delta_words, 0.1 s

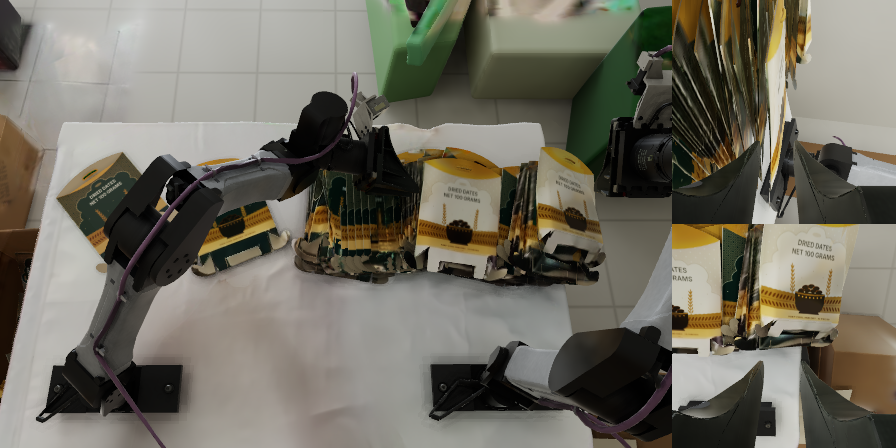R 399 652 302, -1 88 47, 100 1 1, 27. L 137 792 356, 96 26 -4, 26 -95 -16, 24. Camera 898, 2 94 34, 100 -2 0

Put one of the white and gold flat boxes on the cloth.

R right 0 tipaway 0 close 1 L left 1 down 3 tipaway 0 close 1
